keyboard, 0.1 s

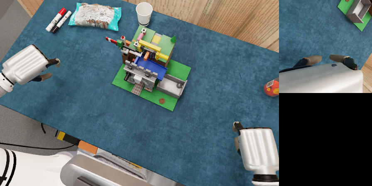R 298 581 47, -5 93 37, -13 -38 92, 17, tips -4 77 124, -2 119 130, -9 86 77, -27 86 72, -46 90 69. L -294 581 263, 28 93 25, 69 -37 62, 29, tips -1 70 134, 0 123 142, 10 86 85, 28 87 81, 46 93 78. Camera 767, 0 95 30, 100 0 0

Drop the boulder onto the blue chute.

esc
